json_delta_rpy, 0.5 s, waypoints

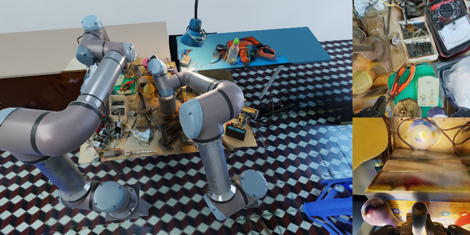R 731 40 147, 64 -13 -76, 5 99 -14, 21. L 637 305 269, 12 -3 -99, 26 97 0, 87. Camera -118 30 1006, 50 -3 -86, -8 -100 -1

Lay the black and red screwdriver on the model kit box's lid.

{"right": {"position": {"x": 0.7, "y": -1.8, "z": -4.7}, "rotation": {"roll": -0.1, "pitch": 0.1, "yaw": -0.1}, "grip": 0.00}, "left": {"position": {"x": 0.0, "y": 0.0, "z": -0.2}}}
